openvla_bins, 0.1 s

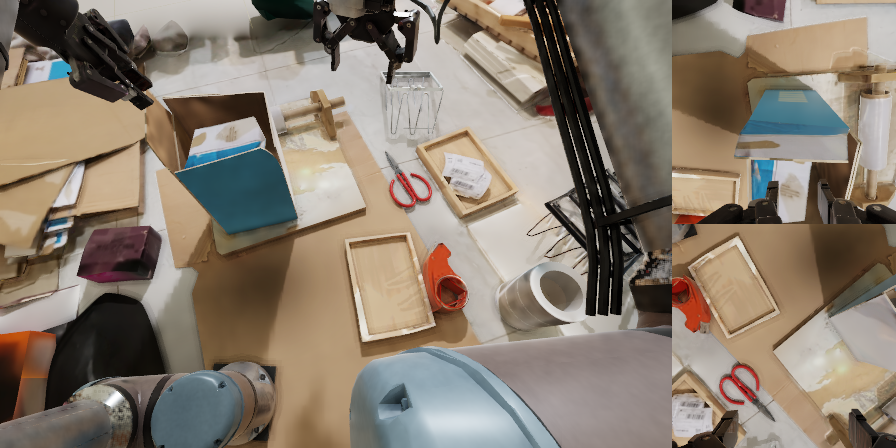R 43 -244 505, 3 43 90, -93 -31 18, 87. L -295 -202 473, 32 33 89, -25 -88 41, 35. Camera 760, -3 -42 -91

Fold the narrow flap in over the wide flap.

128 128 128 128 128 128 255 128 128 128 128 128 128 100
